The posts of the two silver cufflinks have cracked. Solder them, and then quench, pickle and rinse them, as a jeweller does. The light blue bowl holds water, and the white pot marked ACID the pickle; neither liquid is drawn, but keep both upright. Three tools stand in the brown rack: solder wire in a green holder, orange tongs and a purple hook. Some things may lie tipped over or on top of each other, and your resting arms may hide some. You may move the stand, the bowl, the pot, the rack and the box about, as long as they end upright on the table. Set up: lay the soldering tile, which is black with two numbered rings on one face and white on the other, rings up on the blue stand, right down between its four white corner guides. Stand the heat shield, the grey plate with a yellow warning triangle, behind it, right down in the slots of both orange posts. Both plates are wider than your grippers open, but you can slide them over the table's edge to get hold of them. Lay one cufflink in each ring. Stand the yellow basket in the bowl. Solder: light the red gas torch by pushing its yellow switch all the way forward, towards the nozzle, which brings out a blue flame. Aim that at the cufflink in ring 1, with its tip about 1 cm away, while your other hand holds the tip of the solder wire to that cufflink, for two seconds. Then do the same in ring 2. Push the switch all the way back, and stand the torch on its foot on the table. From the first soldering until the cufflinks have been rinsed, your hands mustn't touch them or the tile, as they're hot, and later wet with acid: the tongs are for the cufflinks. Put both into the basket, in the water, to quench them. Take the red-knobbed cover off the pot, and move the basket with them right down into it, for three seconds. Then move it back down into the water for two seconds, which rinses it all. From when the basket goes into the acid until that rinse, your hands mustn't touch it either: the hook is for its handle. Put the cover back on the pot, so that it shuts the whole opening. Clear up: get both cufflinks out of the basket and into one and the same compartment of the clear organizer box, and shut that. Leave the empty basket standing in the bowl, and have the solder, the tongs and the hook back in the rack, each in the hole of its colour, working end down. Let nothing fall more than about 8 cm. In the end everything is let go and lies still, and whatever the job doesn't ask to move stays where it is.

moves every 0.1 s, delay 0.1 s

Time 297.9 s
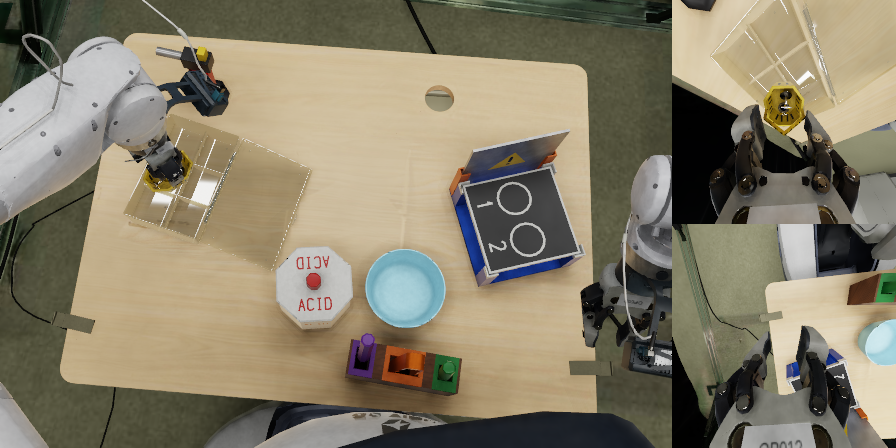C573 R593721283491587451401499517036e611603267 L444734346500600502565501424054e412636281

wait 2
L500500499504499493490
L500501498509498487490
L497502496510498485490
L499502495510499484490
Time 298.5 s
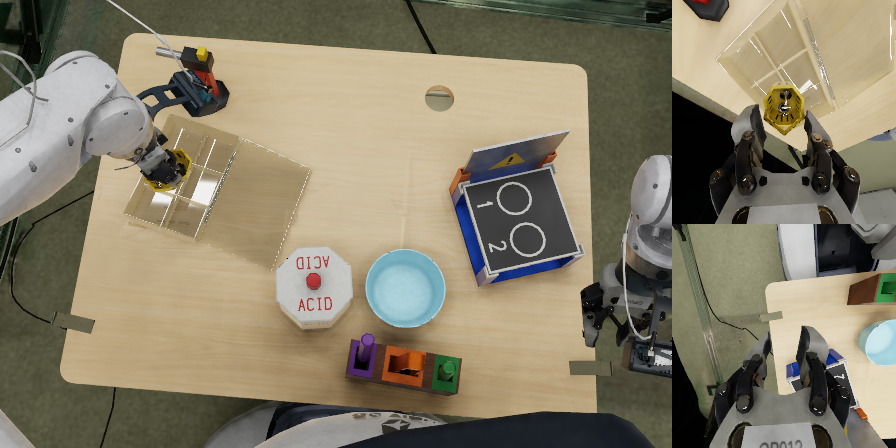C573 R593721283491587451401499517036e611603267 L444734347512599511566500425054e406636276

L499502495510499484490
L498503494510499485490
L498502495511499485490
L497502495511499485490
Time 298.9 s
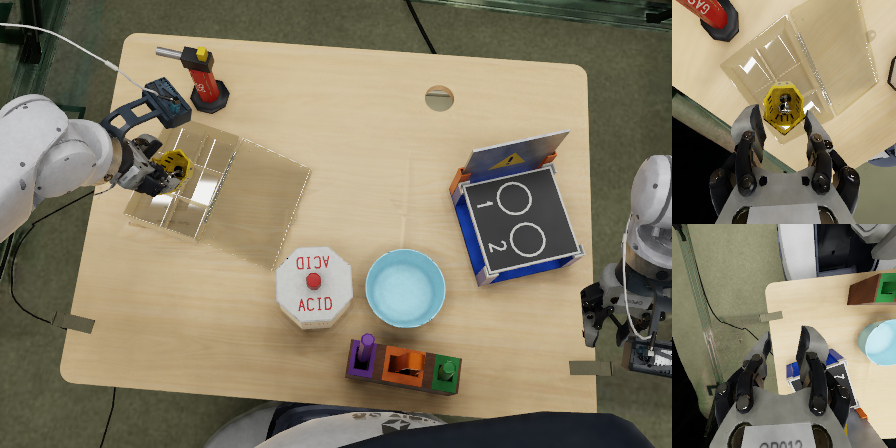C573 R593721283491587451401499517036e611603267 L444734346534590527566497425054e398638265

L496502494511499486490
L496503493511499486490
L496503493511500486490
L494504493511500486490
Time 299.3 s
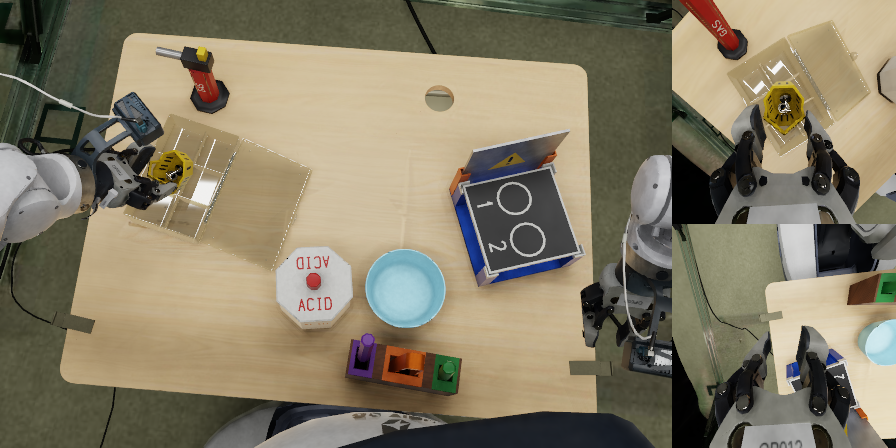C573 R593721283491587451401499517036e611603267 L443734345552574542566496425054e393640257

L492504495511499486490
L492505494511499487490
L493505494510499488490
L494505494509500488490
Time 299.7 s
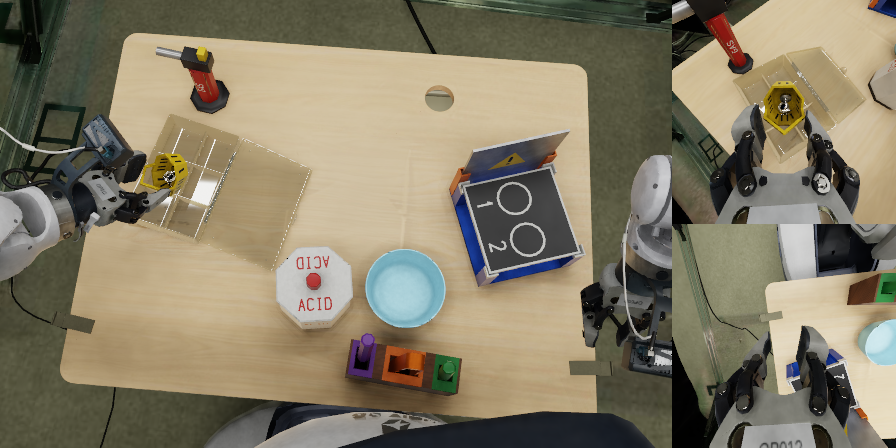C573 R593721283491587451401499517036e611603267 L441734343566553554565496424054e393644255

L495504496509500489490
L494505496509499489490
L495504496509499489490e506522503
L495505495509500490490e507524503
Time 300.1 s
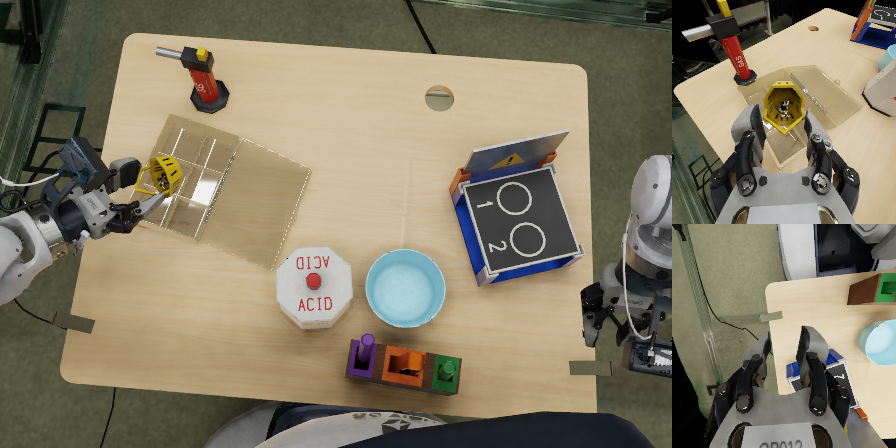C573 R593721283491587451401499517036e611603267 L440734342573532560564496424054e395650257

L495503497508500490490
L496504497507500492490
L496504498507499493490
L497503498507499492490
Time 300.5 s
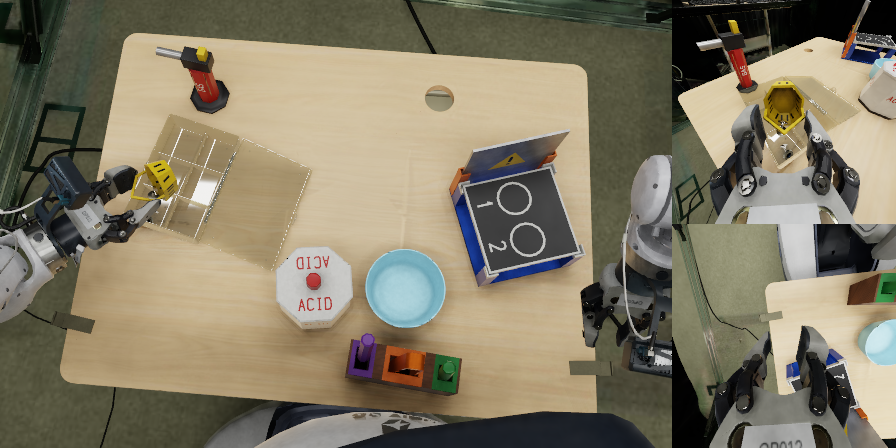C573 R593721283491587451401499517036e611603267 L438734340577513563564496423054e398660258

L497503498507500492490
L497504498507500492490
L497503498507500493490
L497504498506500493490
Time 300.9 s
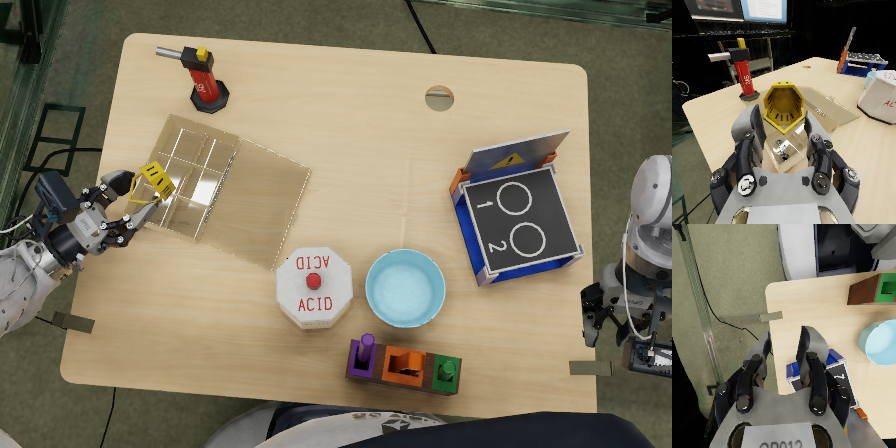C573 R593721283491587451401499517036e611603267 L437734339577496563563496423054e404669261

L497503499503500496490
L499503500e503508496
Le499503495
L498498502
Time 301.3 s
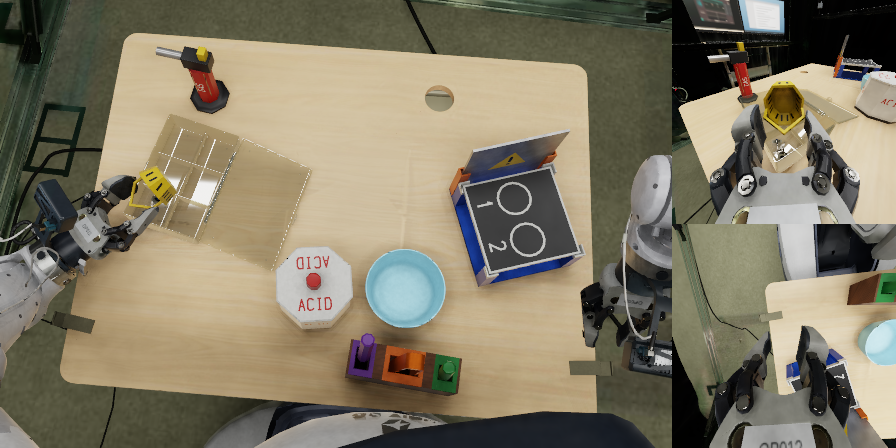C573 R593721283491587451401499517036e611603267 L437735338578491562562496422054e408676261

hold
hold
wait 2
L502497502495499506490
L504493504490499512490
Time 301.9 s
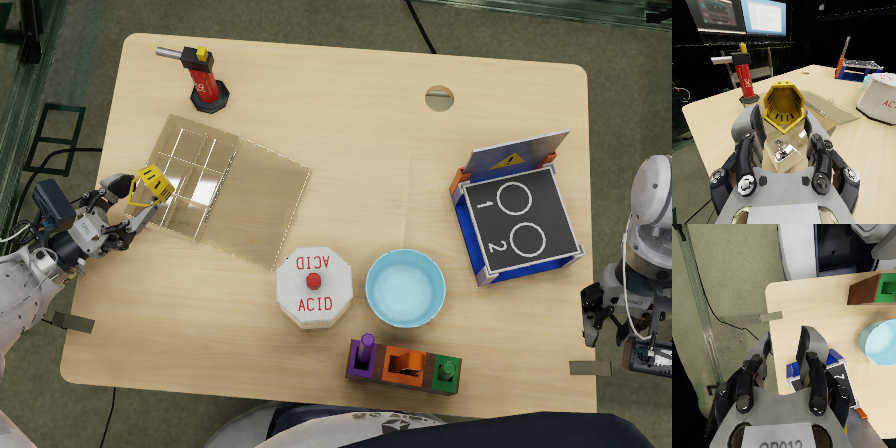C573 R593721283491587451401499517036e611603267 L437736339577493563563496423054e407674260

L504485505489500513490
L507483505489501512490
L508484505489501512490
L508484505489500513490
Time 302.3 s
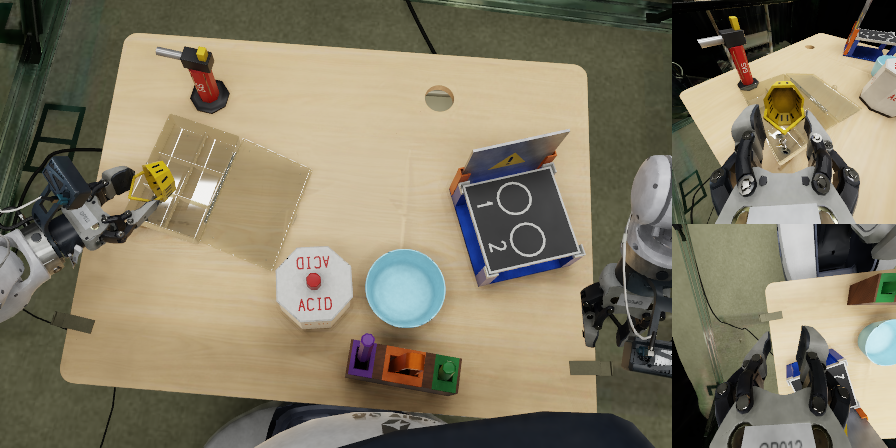C573 R593721283491587451401499517036e611603267 L438734340575521562564496423054e396657255

L507484505489500513490
L507483506489500513490
L515479504489500513490
L522475500489501512490
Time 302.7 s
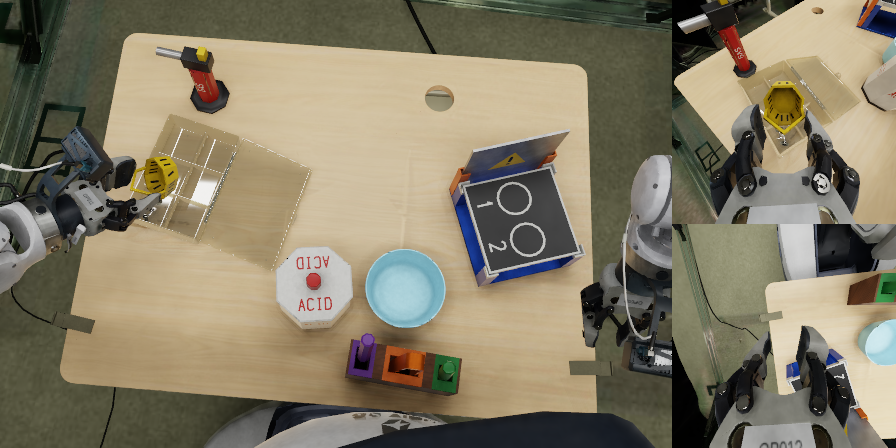C573 R593721283491587451401499517036e611603267 L439731341567549556566495425054e391645250

L531475496492501509490
L534477493495501507490
L536480489495501505490
L524485493498501503490
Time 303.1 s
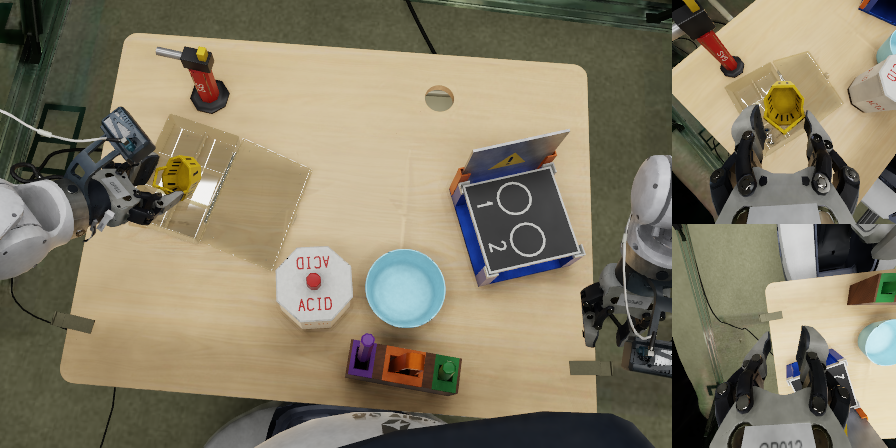C573 R593721283491587451401499517036e611603267 L450724338559565548566495425054e389640246

L525491493498501504490
L529496490495500506490
L540493487494501506490
L527494492496501504490
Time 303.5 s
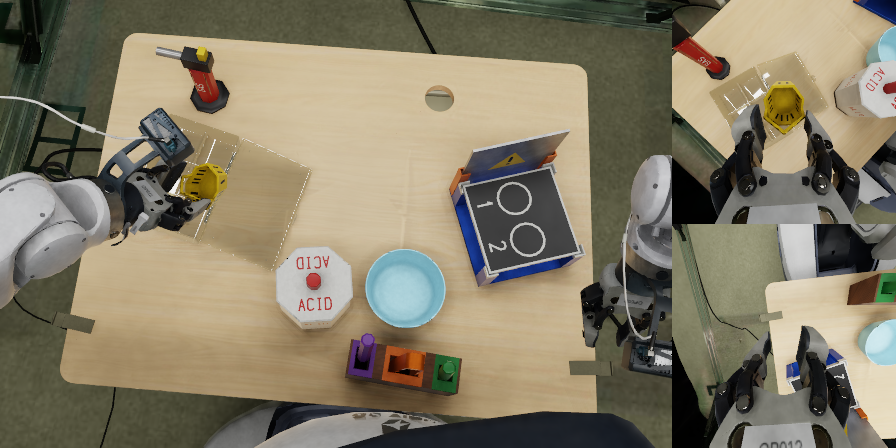C573 R593721283491587451401499517036e611603267 L460722334553573544567496426054e390639248

L527495491496502503490
L529498490495500506490e506510514
L540495487494501506490e509512520
L528496490496501503490
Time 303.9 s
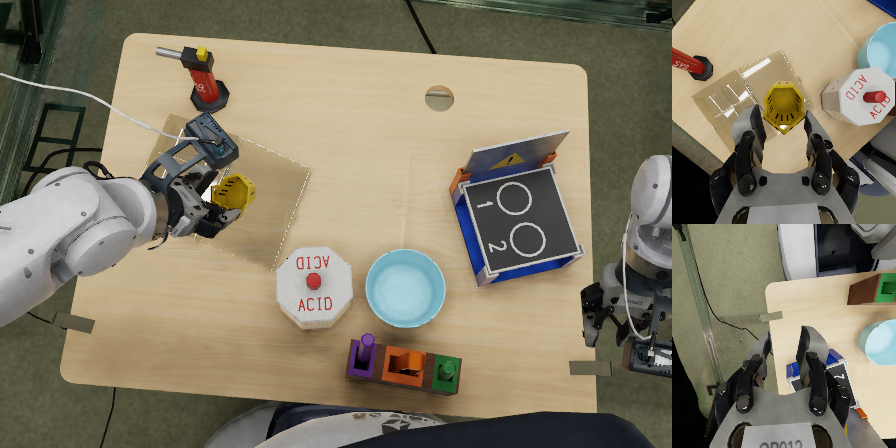C573 R593721283491587451401499517036e611603267 L471721330546580538568496426054e392641253

L527497491496501504490
L530498490495500507490
L540495486494502506490
L526496491496501504490
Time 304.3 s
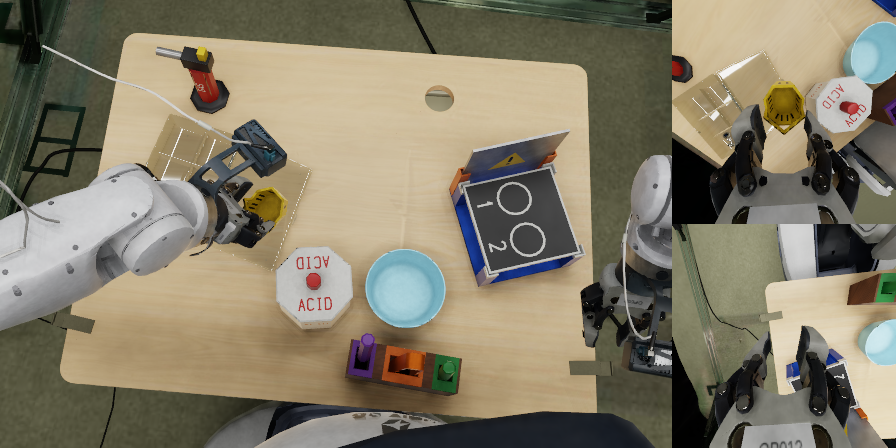C573 R593721283491587451401499517036e611603267 L483721326539587531568496427054e396644262

L526496492497501504490
L530497489495500506490
L538496487494501506490
L525497493496501504490
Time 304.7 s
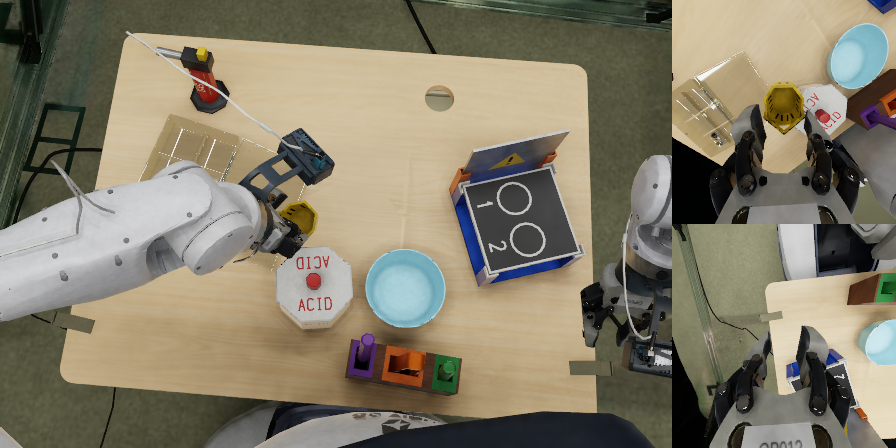C573 R593721283491587451401499517036e611603267 L494721321531592524568496427054e404647273

L524497493496501505490
L528498490494500507490e531508526
L537497486494501507490e539507529
L525498492496500504490
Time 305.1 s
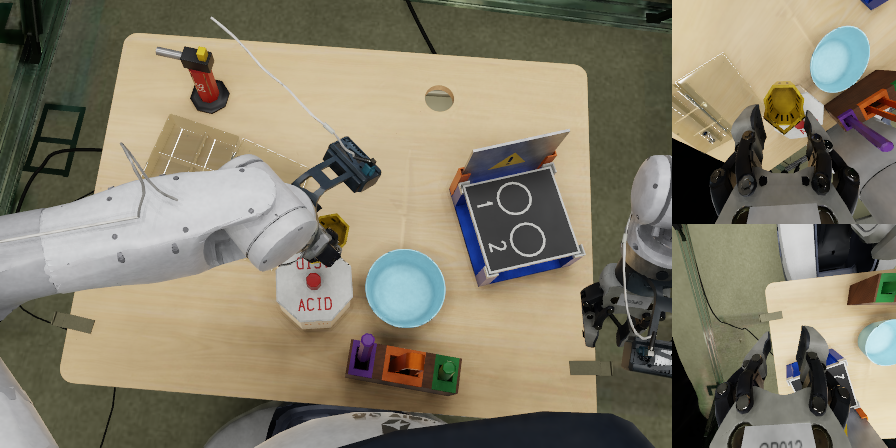C573 R593721283491587451401499517036e611603267 L505720317523596516568496427054e416648283

L524499492496501504490
L528501490494500507490
L536500487494501507490
L523499493497500505490
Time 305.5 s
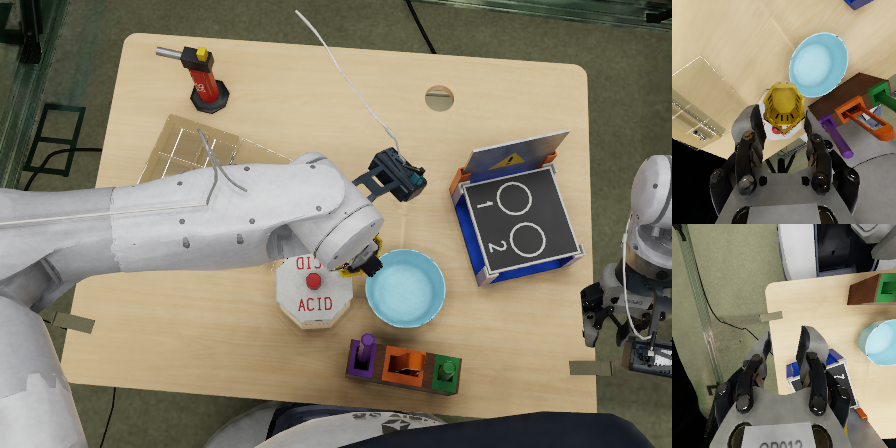C573 R593721283491587451401499517036e611603267 L516720312515599509568496427054e430649291

L520507494496500505490e531489512
L524515491495500506490e539490512
L528518491496500507490
L518512494497500504490
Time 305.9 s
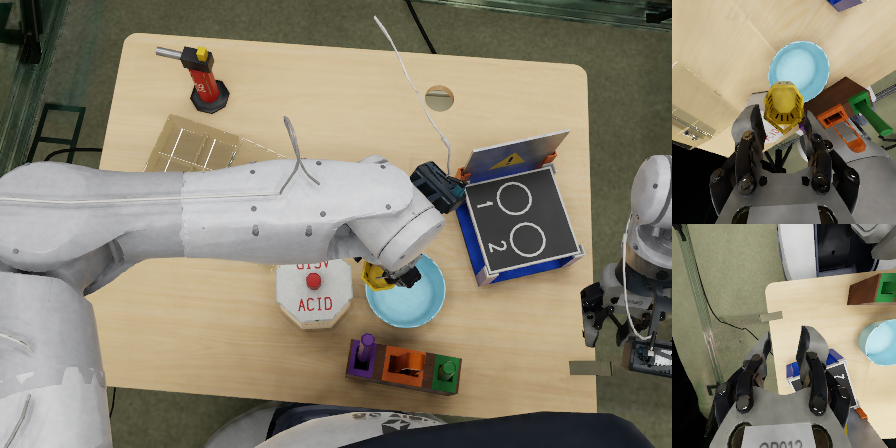C573 R593721283491587451401499517036e611603267 L526724308507600502569497427054e444647296

L513518495497500503490
L513527495496499504490e527503502
L514529492496500504490e530503501
L506525499500500503490
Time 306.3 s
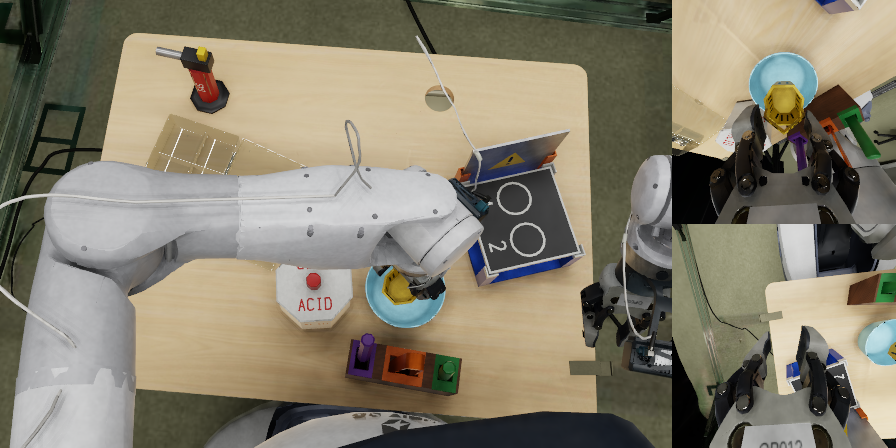C573 R593721283491587451401499517036e611603267 L533732306502600497569496428054e455650297

L501521501
L499519499
L500515499
L500512499
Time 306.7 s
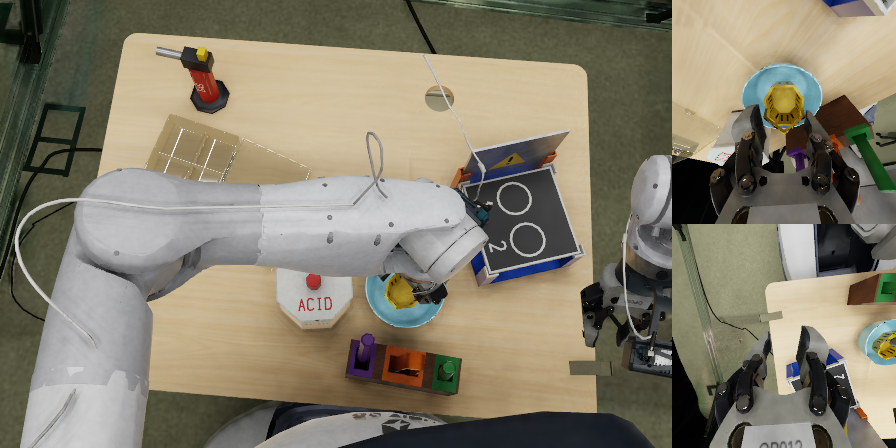C573 R593721283491587451401499517036e611603267 L534740306501600497569497428054e459652297

L500509499
L500508499e504498500
L500508500e504497500
L499507502
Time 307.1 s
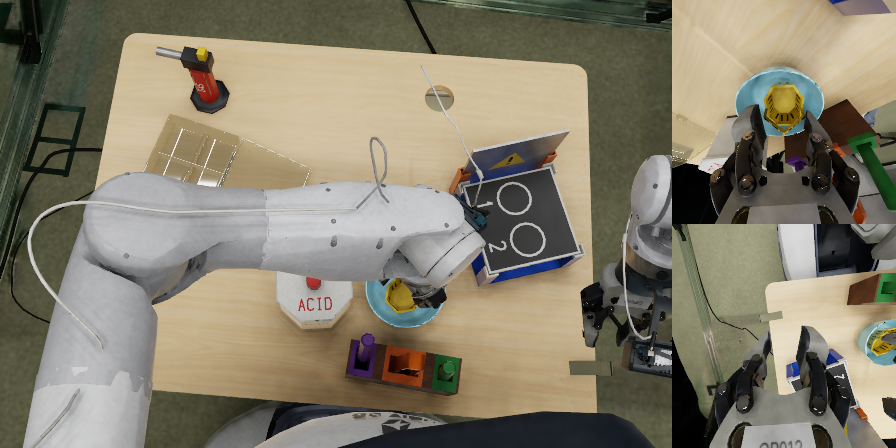C573 R593721283491587451401499517036e611603267 L534744305501600497569497428054e460654297

L499507501
L500506499
L500504499
hold
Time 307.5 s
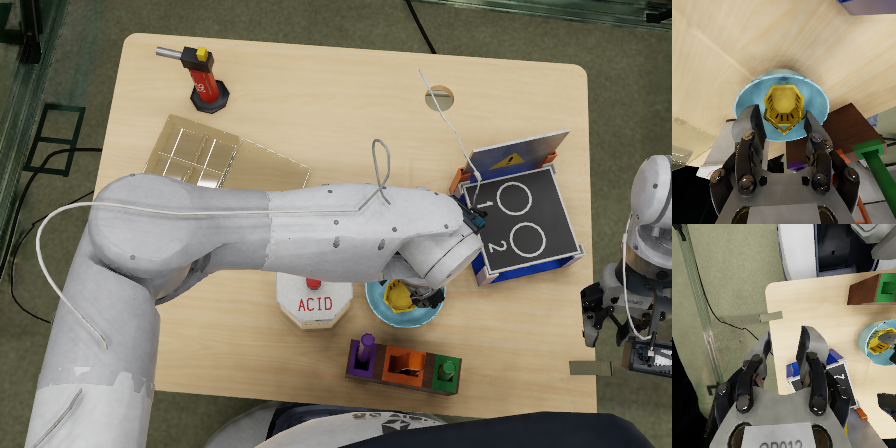C573 R593721283491587451401499517036e611603267 L534746306501600497569497428054e461654297

hold
hold
L500500500500501500515
L500500500499501500515
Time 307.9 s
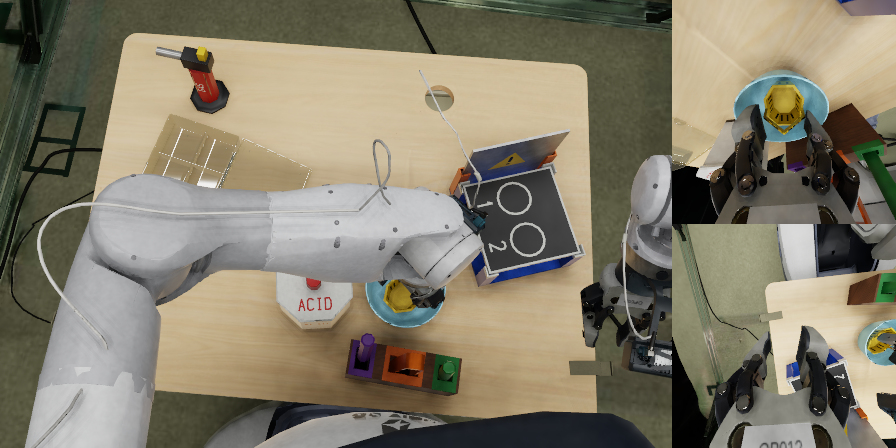C573 R593721283491587451401499517036e611603267 L534747306501600497569497428054e461654296

L499500500500500500512
hold
L500499499
hold
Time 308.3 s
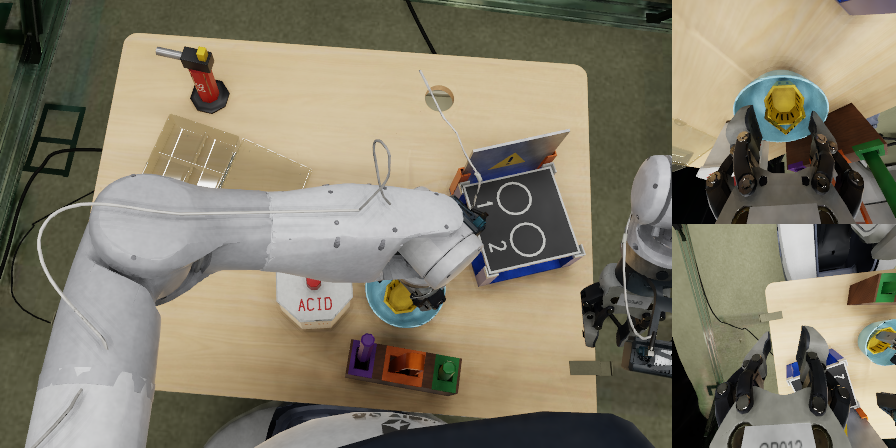C573 R593721283491587451401499517036e611603267 L534747305501600497569497428067e461654297

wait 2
L499480500
L499461501
L500458520507498499500
L499466536513495498500
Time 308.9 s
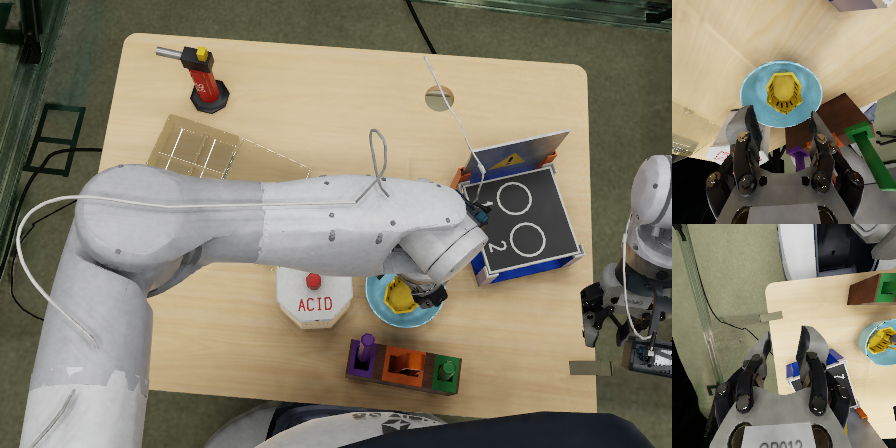C573 R593721283491587451401499517036e611603267 L534738306501600498569498428067e459649298

L488473534516498496500
L480475527517501495500
L472479513515504495500
L469481504514506495500
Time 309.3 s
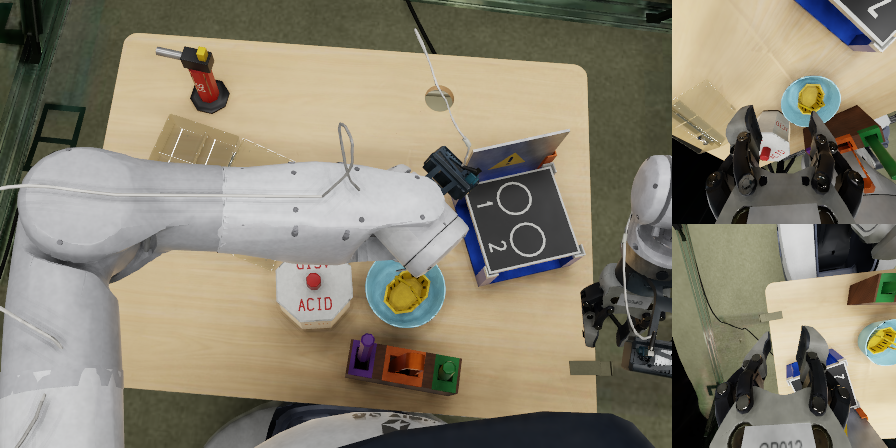C573 R593721283491587451401499517036e611603267 L528727319507598521571510430067e450642298

L477488499509505497500
L477487498509505497494
L472483501512507495494
L476488500509505497500
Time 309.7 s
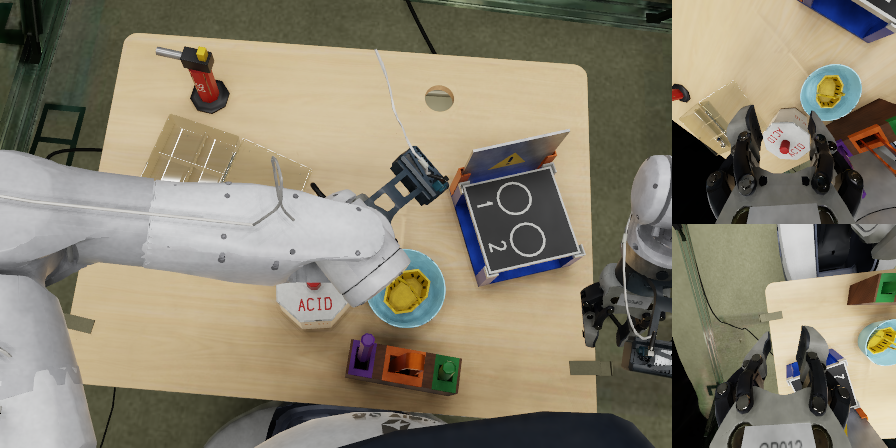C573 R593721283491587451401499517036e611603267 L518720320515592536566518427064e434637294

L477488498509505497500
L473484500512506495500
L476488499509504497500e465499479
L476489499509505497500e466501475
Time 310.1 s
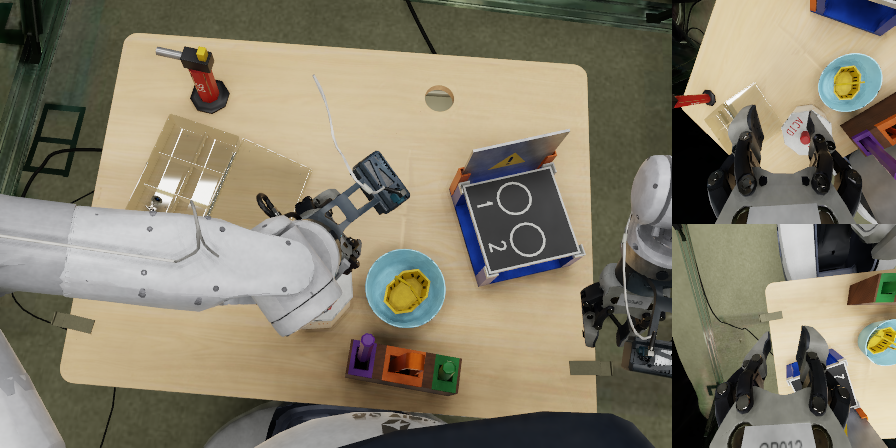C573 R593721283491587451401499517036e611603267 L508714321523584549562526426061e419634287

L472486499511506495500
L475491498508503497500
L476494498509505499495
L472494499513509499495
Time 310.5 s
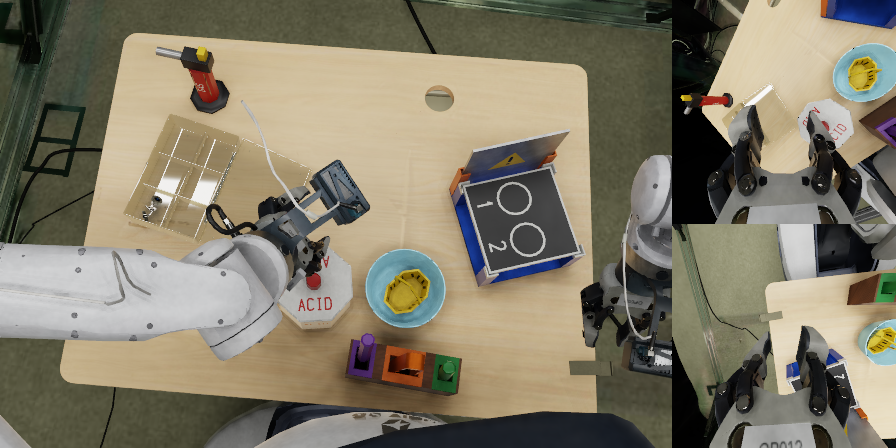C573 R593721283491587451401499517036e611603267 L499709322531575559557534426061e406634275

L468504497514509502495
L471512496513508505500
L476522494511508507500
L478528494510509509500e491512485
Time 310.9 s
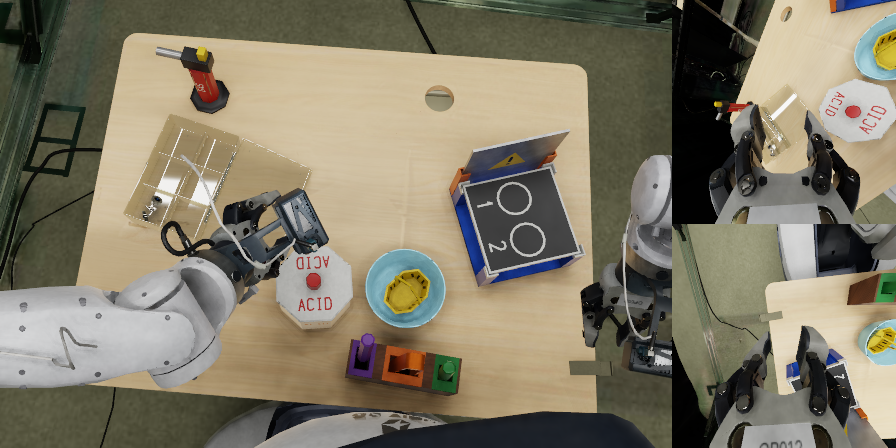C573 R593721283491587451401499517036e611603267 L488710322538561569545553428055e396634262

L479531494510509510500e494513489
L479531495511508509500
L479531495510508509495
L478531495510508510495
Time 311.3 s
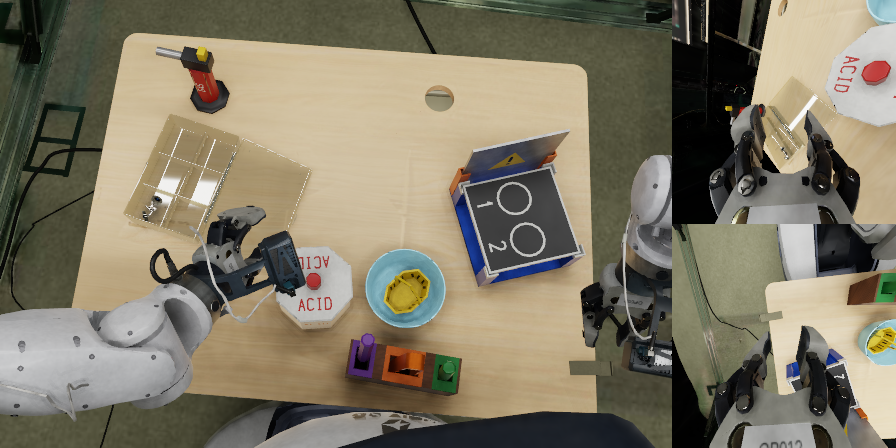C573 R593721283491587451401499517036e611603267 L481720321541553574527571435054e394638259

L479530496511508510495
L480531495511508510500
L480531495511509510500
L480531495511509510500
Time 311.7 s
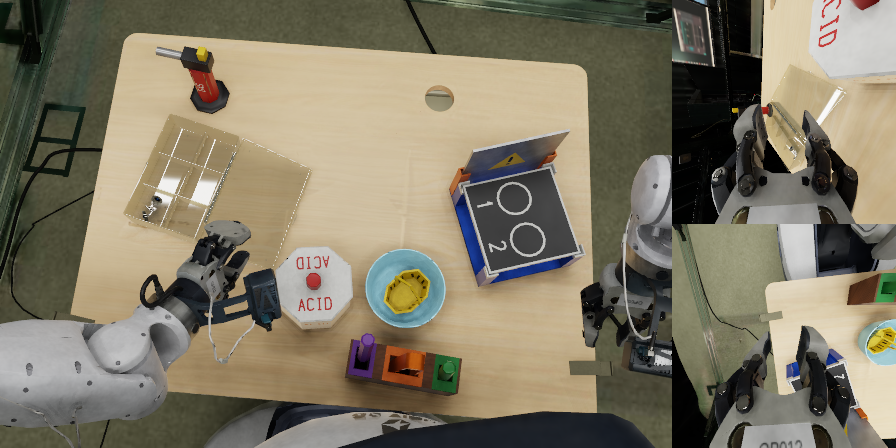C573 R593721283491587451401499517036e611603267 L474730320544545578508584447049e395642260

L487520497506504506500
L488518497505504506500e499512496
L490516498507506506500e499513494
L485519498506504506500
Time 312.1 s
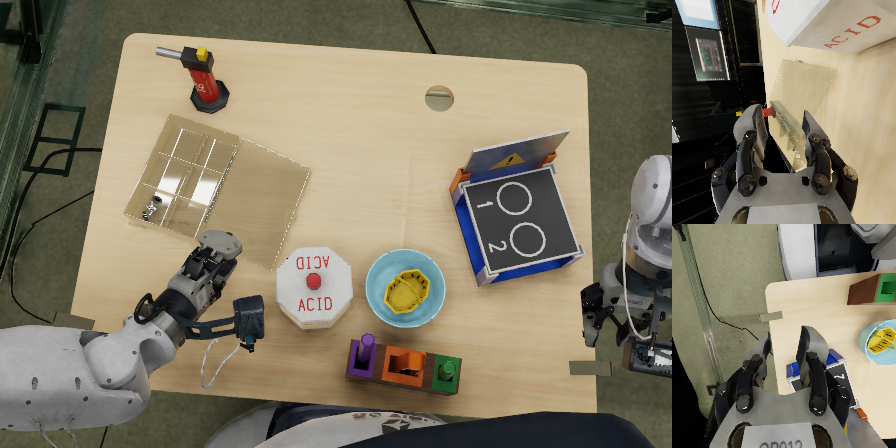C573 R593721283491587451401499517036e611603267 L469738318548540578495590457049e396646261

L492510499504502504500
L494509499503502503495
L494509499504503503495
L492510499504503504500e499509494
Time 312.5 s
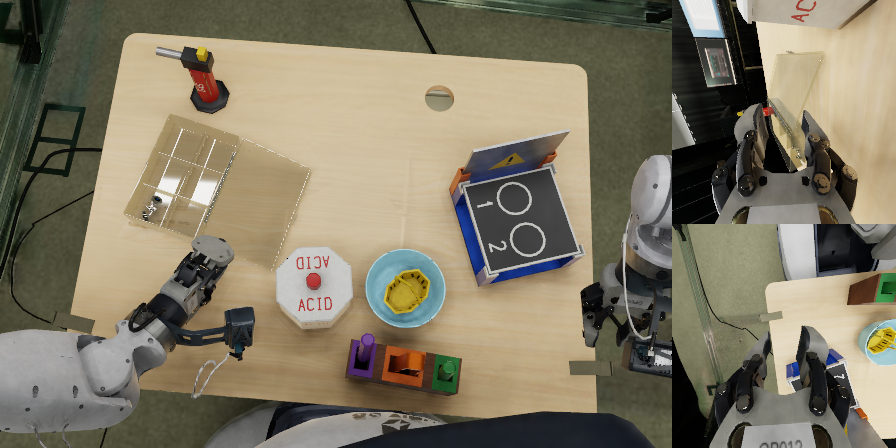C573 R593721283491587451401499517036e611603267 L466742318549537579488593464046e397650261

L494509499503502503500e498508492
L493508500502501502500
L495507500503502502500
L496506499503502502500
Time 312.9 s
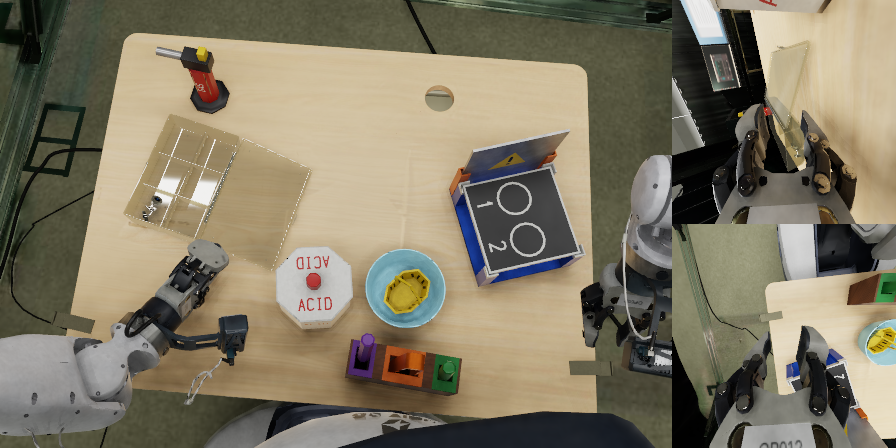C573 R593721283491587451401499517036e611603267 L464745318551535579483594469044e397653260

L496505499502501502500
L498503500e498503494
Le498503494
hold
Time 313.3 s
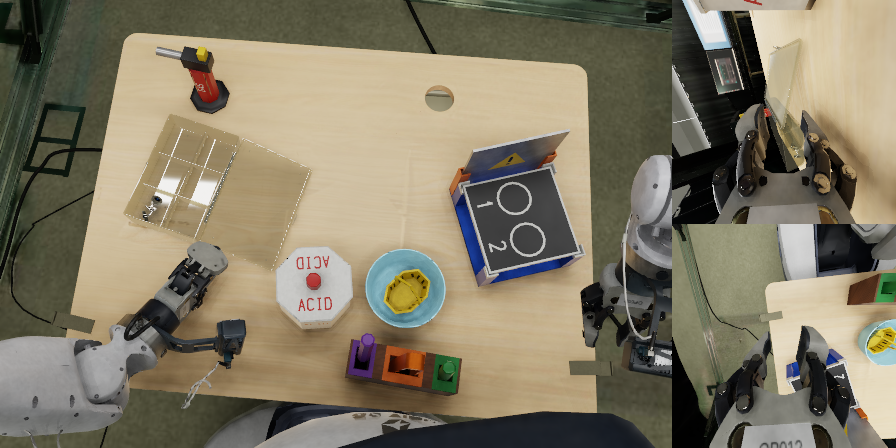C573 R593721283491587451401499517036e611603267 L463747317552534579481594471044e397654259

hold
hold
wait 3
L502500510
L505501520
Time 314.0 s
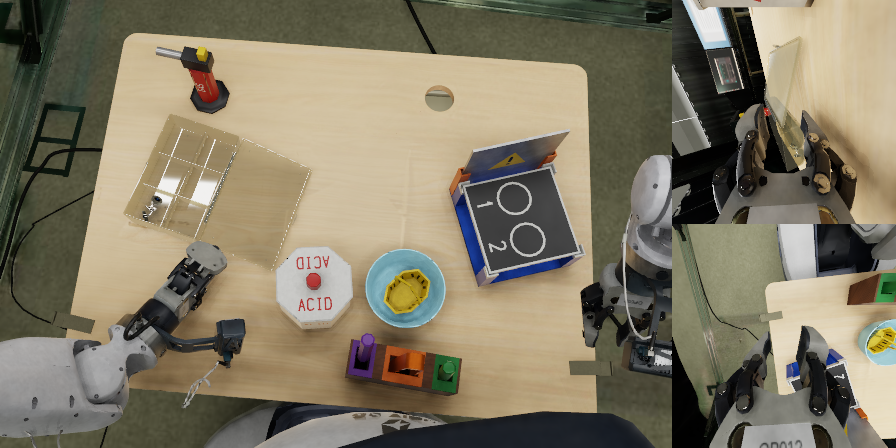C573 R593721283491587451401499517036e611603267 L463747318551535579481594471044e397654259

L508498525
L509498523
L506496515496497495500e499502498
L504493508492494489500e495500491
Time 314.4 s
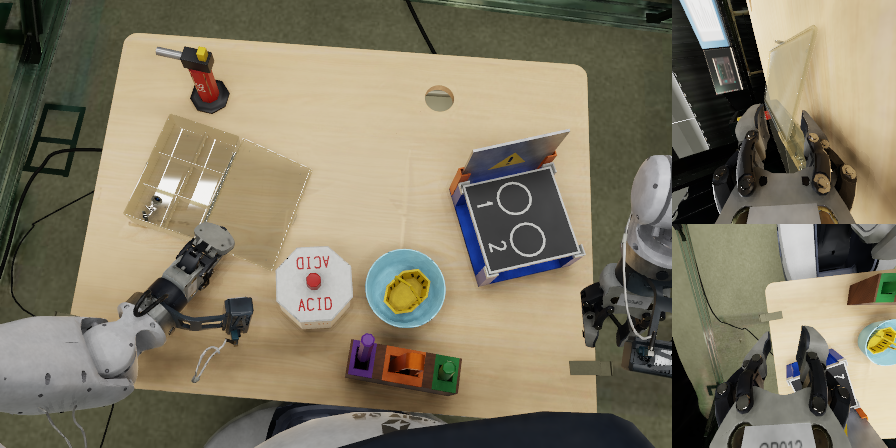C573 R593721283491587451401499517036e611603267 L465748326551535578482594470044e398655262

L502492503490492486500
L503492501490492486500
L502491501490492486500
L502492500490492486500
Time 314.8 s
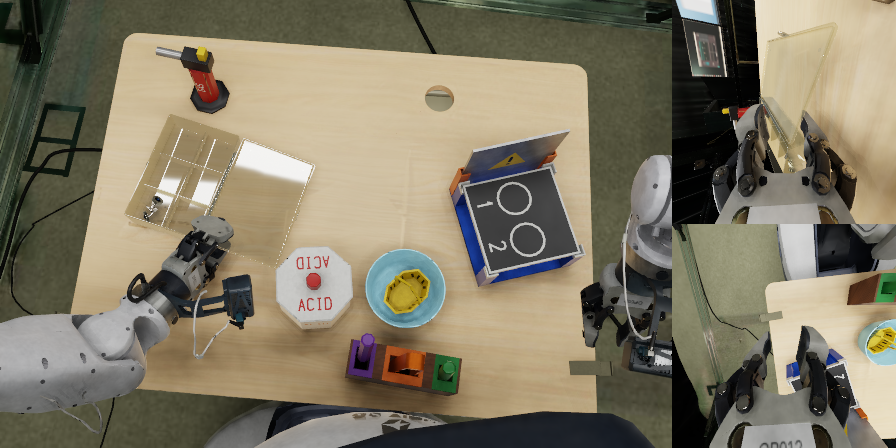C573 R593721283491587451401499517036e611603267 L466745327549538579504589455044e397655259

L501492500490492487495
L501492500490491487495e494499488
L500492501490491486500e494499488
L500492501490491486500
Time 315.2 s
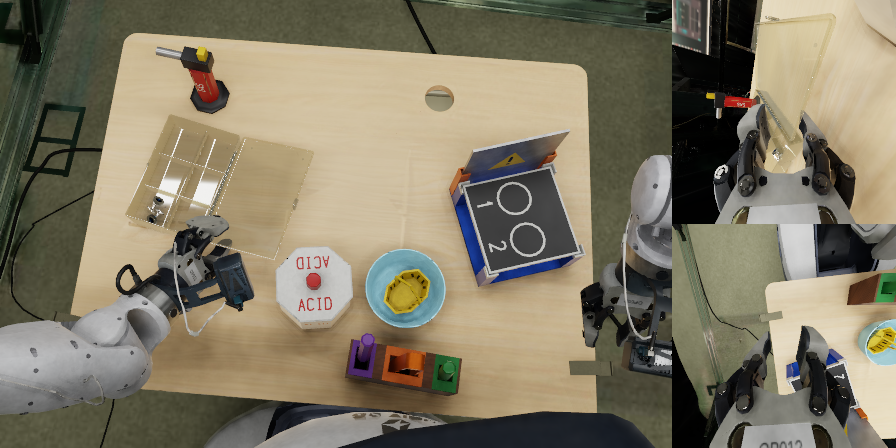C573 R593721283491587451401499517036e611603267 L465743327546541579527578444040e395653255

L499492501491491487500
L499492500491491486500
L498493499491491486500
L498492500491491487500
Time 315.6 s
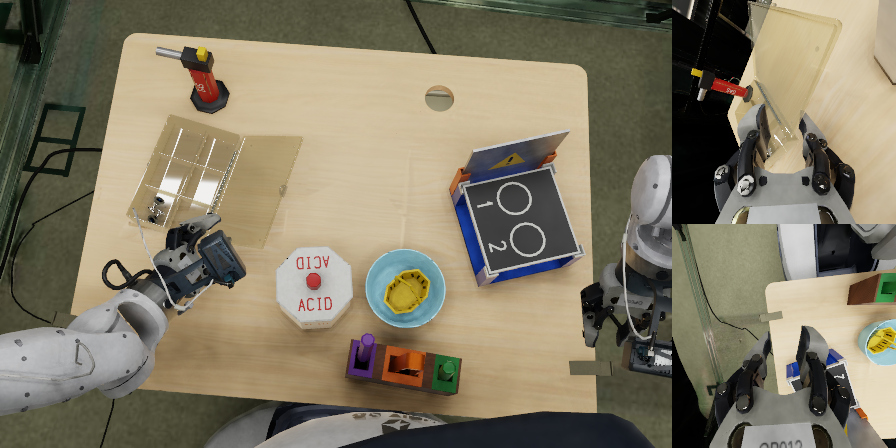C573 R593721283491587451401499517036e611603267 L464740327544543579549562439040e393652252

L499491498491491487500
L499489497491491486500
L499489497491490486500
L497487498491490487500
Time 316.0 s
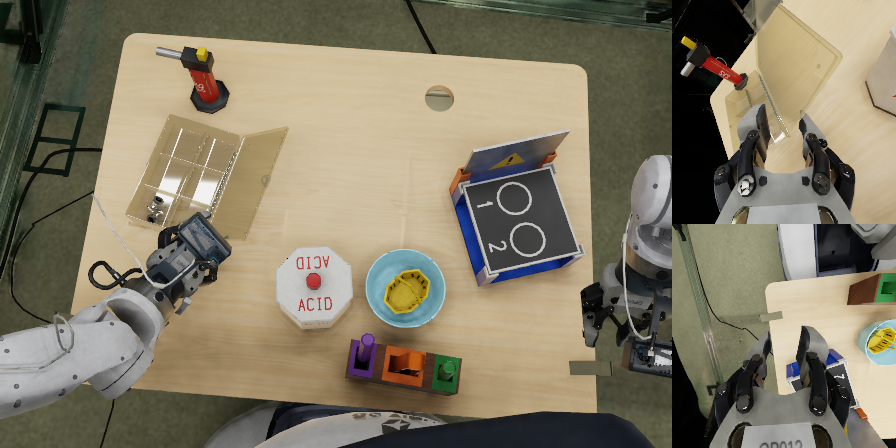C573 R593721283491587451401499517036e611603267 L463737327542546579569541440040e391649249

L497487497491491487500
L495486498492490487500
L495487498492490487500
L494487499491490487500
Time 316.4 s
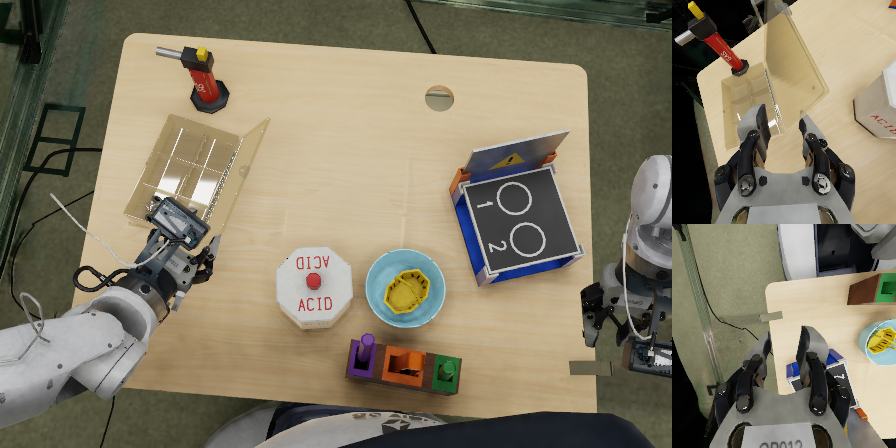C573 R593721283491587451401499517036e611603267 L461732326539548578583519447040e389646245

L491488501491489487500
L489488503492489487500
L488490504493489487500
L487491505493489487500
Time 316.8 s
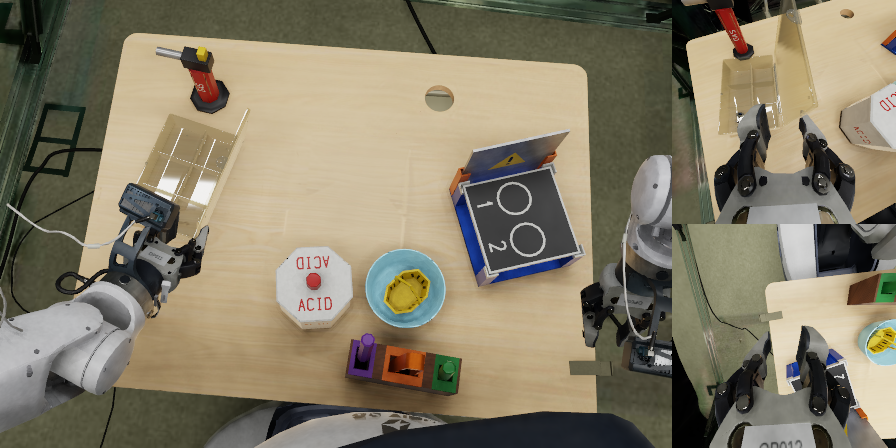C573 R593721283491587451401499517036e611603267 L456728326536552578592495461040e388642241

L486494506492489488500
L485496508492489488500
L485501509493489488500
L485504509493488488500
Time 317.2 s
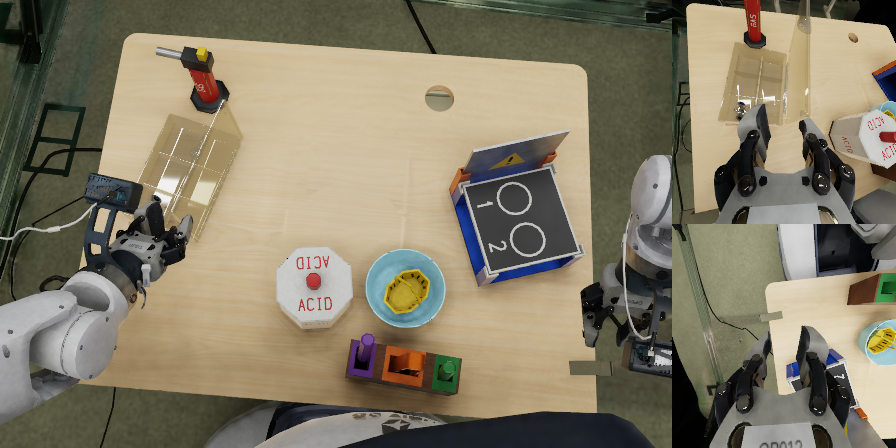C573 R593721283491587451401499517036e611603267 L450727328533555577594473478040e388639238

L486507508493488488500
L488508508494488487500
L489511507495488487500
L491513506495489487500
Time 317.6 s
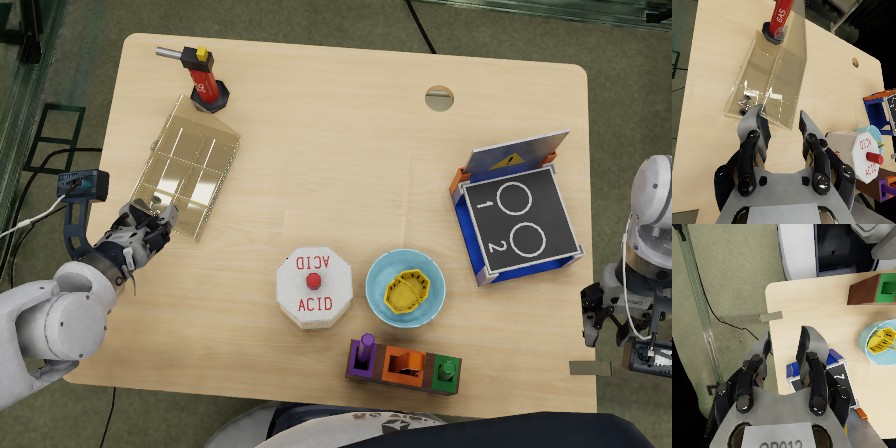C573 R593721283491587451401499517036e611603267 L444730331530556577589455499040e388640239

L493513504495489486500
L493513504495488486500
L493514500494489487500
L493513497495490488500
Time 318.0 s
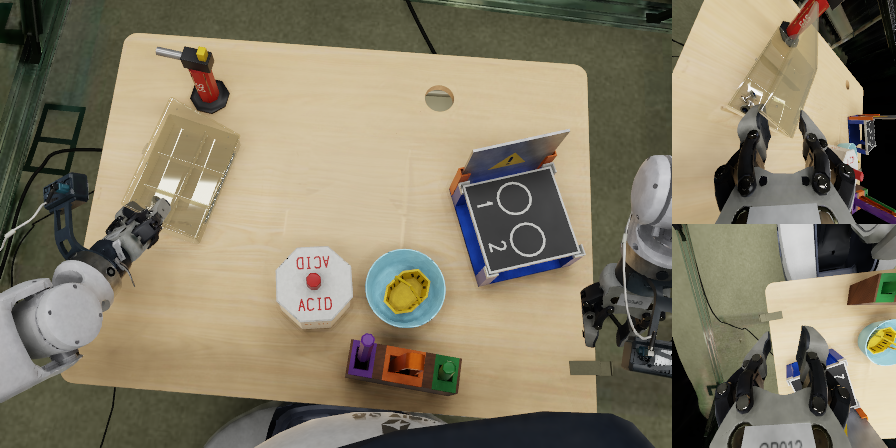C573 R593721283491587451401499517036e611603267 L441735333528556578576438517040e388642241

L493508490497494493500
L495504485
L496502484
L498501487
